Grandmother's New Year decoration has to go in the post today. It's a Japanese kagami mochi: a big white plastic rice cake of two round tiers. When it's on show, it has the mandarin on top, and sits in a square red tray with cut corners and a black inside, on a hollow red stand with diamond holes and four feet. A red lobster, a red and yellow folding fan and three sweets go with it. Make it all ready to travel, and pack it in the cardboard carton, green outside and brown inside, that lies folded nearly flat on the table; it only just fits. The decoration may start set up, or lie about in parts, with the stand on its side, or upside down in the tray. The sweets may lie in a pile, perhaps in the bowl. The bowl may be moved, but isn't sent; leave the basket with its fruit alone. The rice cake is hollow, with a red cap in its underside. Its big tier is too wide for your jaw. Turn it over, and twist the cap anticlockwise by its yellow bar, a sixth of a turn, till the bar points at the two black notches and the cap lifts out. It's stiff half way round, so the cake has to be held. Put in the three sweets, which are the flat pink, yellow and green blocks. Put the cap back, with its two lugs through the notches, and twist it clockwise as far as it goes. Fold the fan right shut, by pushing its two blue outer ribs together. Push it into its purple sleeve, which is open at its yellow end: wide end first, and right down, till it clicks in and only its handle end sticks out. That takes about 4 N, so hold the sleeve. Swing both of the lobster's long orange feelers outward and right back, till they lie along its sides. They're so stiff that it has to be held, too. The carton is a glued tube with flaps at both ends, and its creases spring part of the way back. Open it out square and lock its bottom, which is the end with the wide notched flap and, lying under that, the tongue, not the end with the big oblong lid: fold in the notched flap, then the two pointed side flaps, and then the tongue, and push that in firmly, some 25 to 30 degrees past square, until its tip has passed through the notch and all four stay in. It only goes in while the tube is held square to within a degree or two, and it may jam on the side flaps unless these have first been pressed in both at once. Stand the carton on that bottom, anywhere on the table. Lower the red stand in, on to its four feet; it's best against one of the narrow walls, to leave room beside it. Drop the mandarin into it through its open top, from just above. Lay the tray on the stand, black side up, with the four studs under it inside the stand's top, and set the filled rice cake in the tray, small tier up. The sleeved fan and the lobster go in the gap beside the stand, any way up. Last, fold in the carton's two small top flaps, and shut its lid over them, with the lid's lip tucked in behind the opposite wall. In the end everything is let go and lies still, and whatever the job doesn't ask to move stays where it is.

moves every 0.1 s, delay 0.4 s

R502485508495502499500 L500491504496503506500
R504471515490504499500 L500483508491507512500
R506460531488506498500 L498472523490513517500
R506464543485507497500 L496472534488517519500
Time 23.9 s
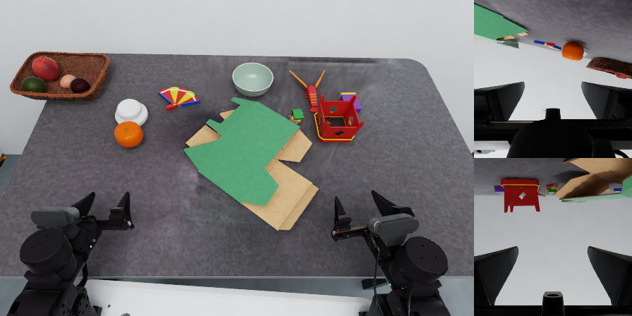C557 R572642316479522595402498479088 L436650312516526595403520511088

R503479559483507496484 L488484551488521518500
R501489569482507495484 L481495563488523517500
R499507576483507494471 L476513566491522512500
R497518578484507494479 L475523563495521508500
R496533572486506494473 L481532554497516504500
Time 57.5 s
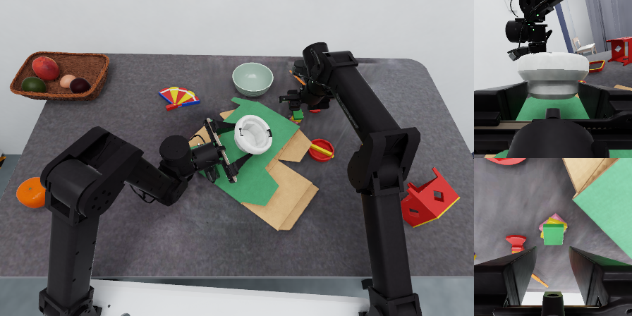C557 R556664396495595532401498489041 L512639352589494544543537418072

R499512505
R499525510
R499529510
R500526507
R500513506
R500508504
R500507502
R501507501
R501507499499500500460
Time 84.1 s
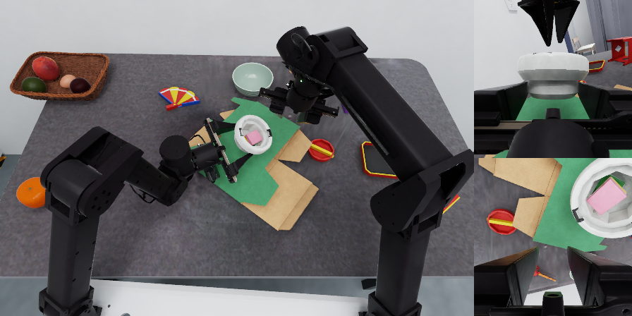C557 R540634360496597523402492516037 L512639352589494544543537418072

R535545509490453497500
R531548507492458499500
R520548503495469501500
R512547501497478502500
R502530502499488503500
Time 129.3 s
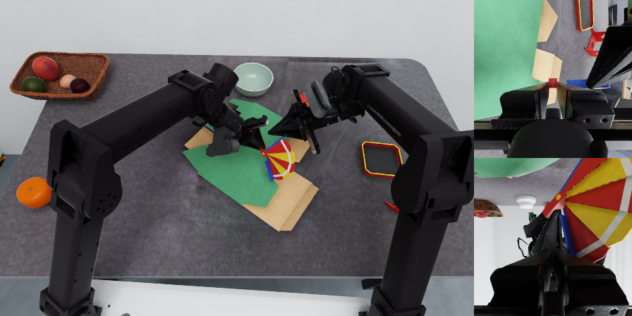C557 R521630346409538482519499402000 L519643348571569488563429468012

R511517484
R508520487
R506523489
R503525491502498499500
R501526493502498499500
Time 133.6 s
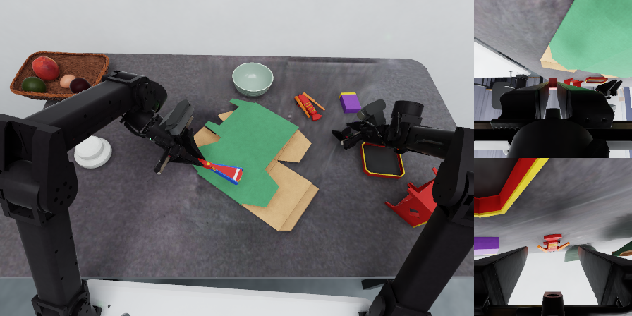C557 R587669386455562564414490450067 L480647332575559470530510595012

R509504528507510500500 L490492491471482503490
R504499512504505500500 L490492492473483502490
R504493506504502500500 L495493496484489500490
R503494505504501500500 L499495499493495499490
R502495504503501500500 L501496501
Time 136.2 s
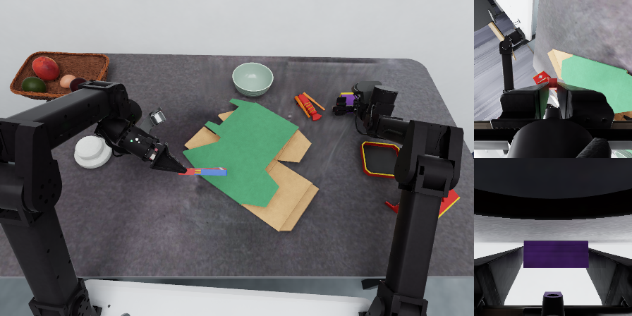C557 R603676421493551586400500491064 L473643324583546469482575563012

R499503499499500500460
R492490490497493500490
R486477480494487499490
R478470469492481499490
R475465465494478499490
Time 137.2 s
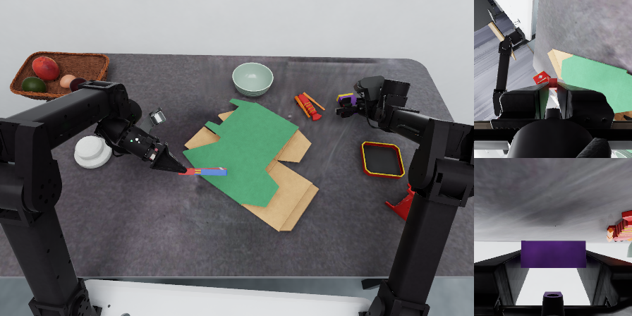C557 R594667409474559576405498469051 L473643324583546469482575563012

R444474430492469511490
R440477428491470514490
R438479428490470516490
R437486433486471517490
R437491438484473517490
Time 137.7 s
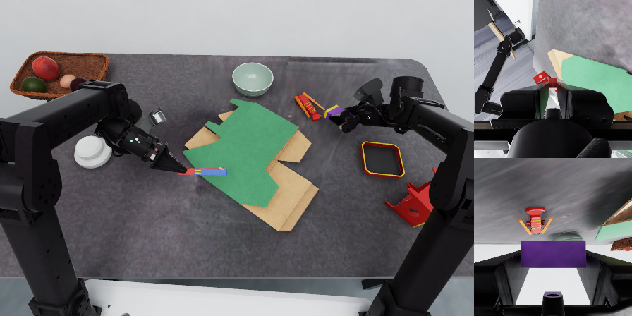C557 R573655383441564549427484434051 L473643324583546469482575563012

R440500446481476514490 L509502500501500500490
R444507453480478511490 L518503500502500500490
R452507458480481509490 L524504499502500500490
R458504461481483508490 L524505499
R467490464484488509490 L524506500501499500490
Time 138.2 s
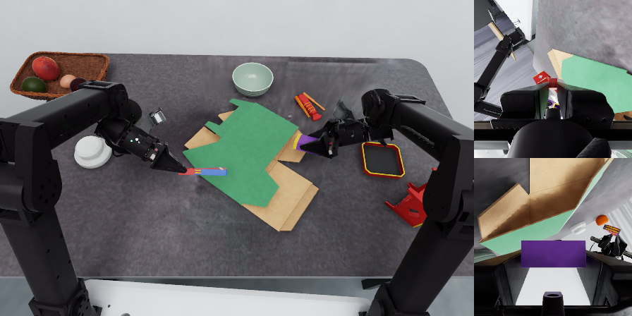C557 R543650353415553504468454417051 L473643324583546469482575564012

R472479465485491510490 L524506500501499500490
R484479479491496508490 L515503501
R494487492496499505490 L506502501
R500492499499501503490
R500493500499501503490
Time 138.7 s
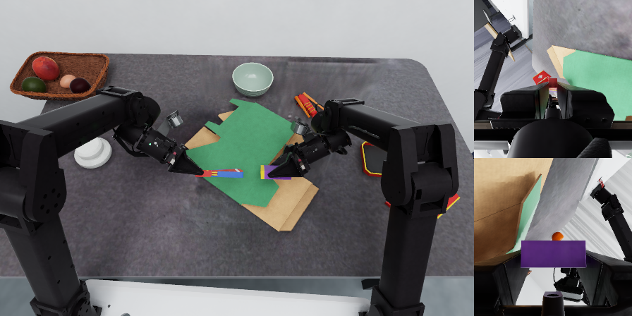C557 R522655333415539465496429430051 L483645324583547470483572567012

R499493500499501503490
R499493500499501503490
R500495500
R500497500
hold
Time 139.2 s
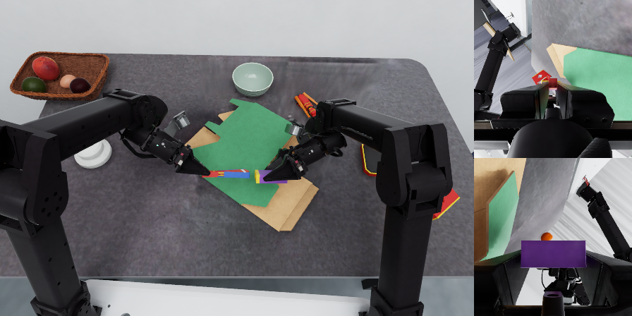C557 R519652330415534460501425433051 L486645324583547471483572567012

hold
hold
L503502499
L507503499499500499490
L509502499
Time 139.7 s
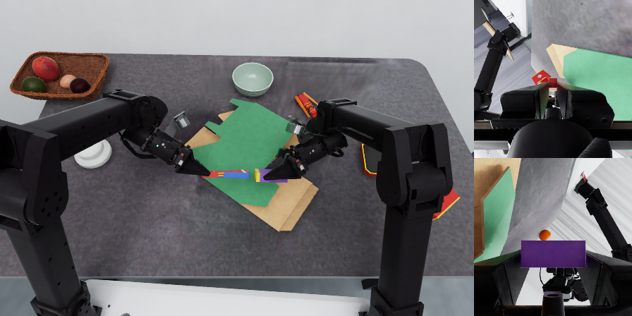C557 R519651330414532461502425434051 L486645324583547471482572567012

L508501500
L507501500
L507501500
L507501500
L506500500
L504499498
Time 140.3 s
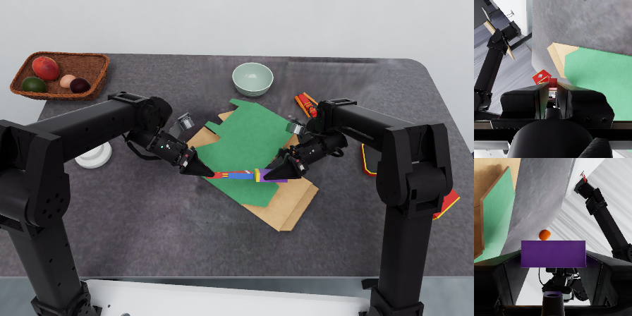C557 R519651330413531461502425434051 L489646323583547471483573567012

L503497496
L502497497500502497490
L501499499500504495490
L501504503500507493490
L502506506501509491490
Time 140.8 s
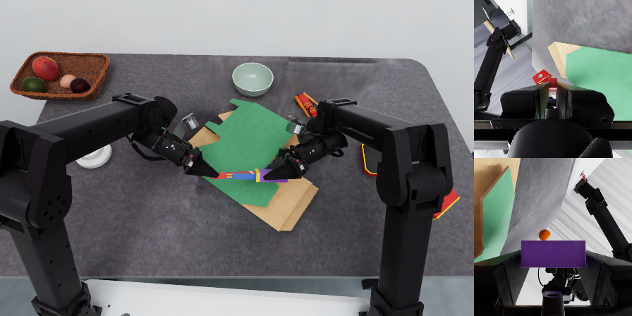C557 R519651330414531461502425434051 L491646323583547471482573566012

L503507506501509490490
L503506505501508490490
L505504503501505494490
L506502501501502497490
L508501501
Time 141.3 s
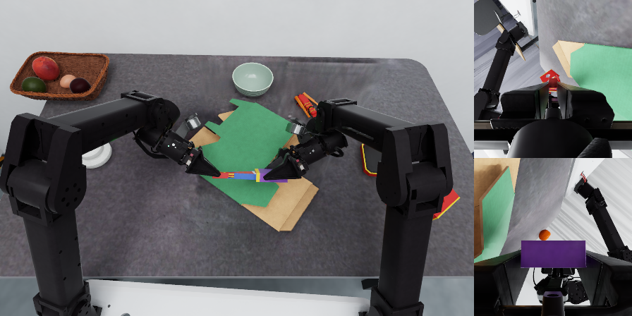C557 R519651330414531461503425434051 L492647324585539463495574567012

L510501501
L506501501
L503501501
hold
hold
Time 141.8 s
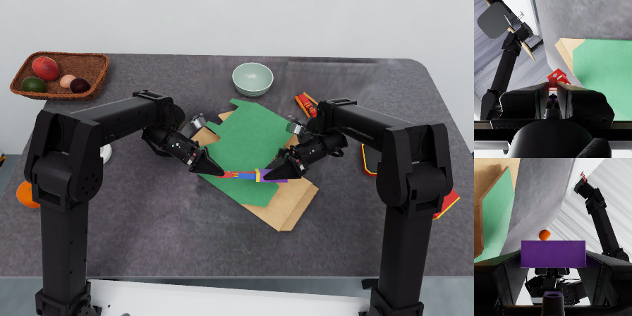C557 R519651330414531461503425434051 L494649326585533459504573568012

L505500501
L510500501
L513500500
L514501500
L513500501
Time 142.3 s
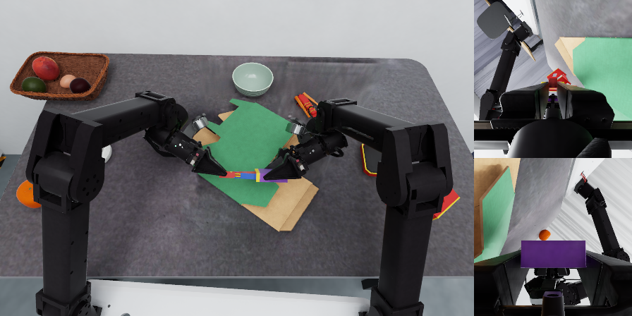C557 R519651330414531461503425434051 L496649326585533459504573568012

L513500501
R499499500 L513499501
R498498500 L513498500500501499490
R497497500500500501490 L512497500501501498490
R496497501500500502490 L511498500
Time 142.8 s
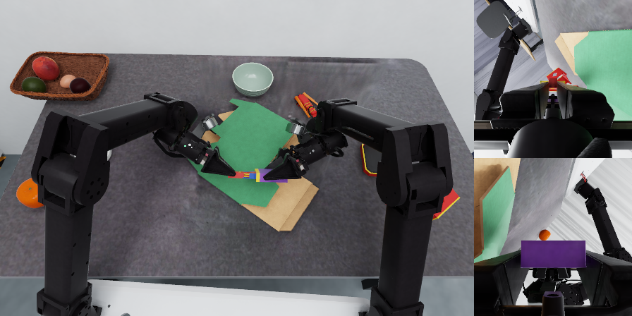C557 R519651330414532461503425434051 L501649326585533459504574568012

R495497500 L512497499501501497490
R494497500 L512497498501502497490
R496498501500501503490 L508497499
R495497500 L508497499501501497490
R497498500499500502490 L504499499501501498490
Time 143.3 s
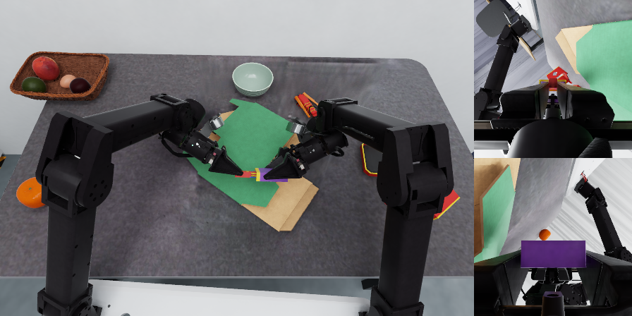C557 R519650330413532461503425434051 L506649326585533459504574568012

R499499500499500501490 L501500500501500499490
R500499500499500500490 L500501500
R501501500 L499502500500500501490
L499502500
L499502500
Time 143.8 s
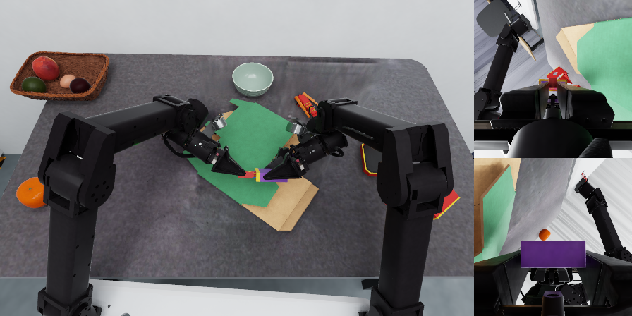C557 R519650330413532461503426433051 L507649326585532459504574567012

L499502501
L499502501
L499502501
L499502501
L499502501
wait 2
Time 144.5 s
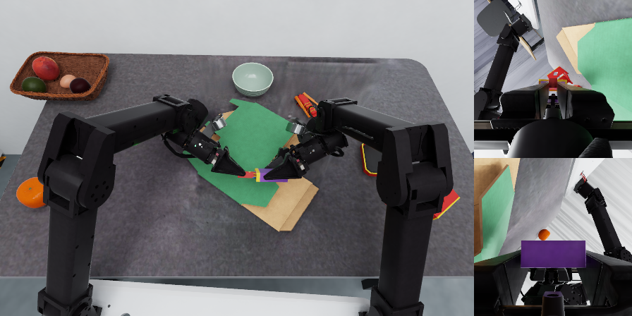C557 R519650330413531461503425434051 L507649326585532459504574567012

hold
R500500500500500499520
R500500500500500499520
R500500500500500499516
L501498499
